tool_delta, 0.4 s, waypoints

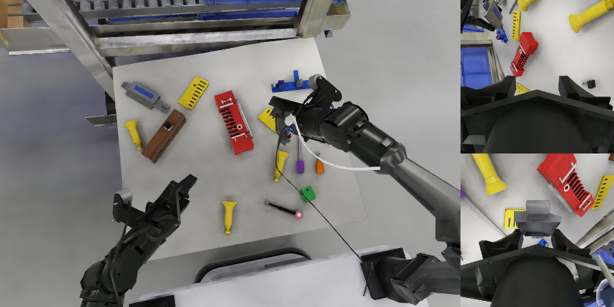R 136 663 274, -28 87 41, -79 -45 41, 45. L -87 614 88, 41 62 67, -29 78 -55, 57. Camera 750, 1 96 27, 100 -1 0

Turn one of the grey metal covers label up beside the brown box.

R512499492493524532456 L533457530499529466499
